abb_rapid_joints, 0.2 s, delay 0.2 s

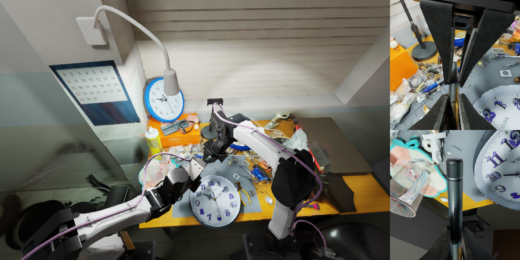R joints 26 107 94 -72 -33 71, 293 -39 184, -17 53 -83, -71 -65 -28, 9. L joints -54 74 34 18 -14 4, 263 -10 190, 72 -59 -37, -67 -72 -15, 9. Camera -66 27 822, 65 -4 -76, -6 -100 0
T_ROB_R: MoveAbsJ [26.1,107.1,94.5,-71.6,-33.5,70.7], vmax, fine, tool0;
T_ROB_R: g_MoveTo 9.1;
T_ROB_L: MoveAbsJ [-54.2,74.3,33.8,17.9,-13.8,3.9], vmax, fine, tool0;
T_ROB_L: g_MoveTo 9.1;

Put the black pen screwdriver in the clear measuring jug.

T_ROB_R: g_MoveTo 23.1;
T_ROB_L: g_MoveTo 4.6;
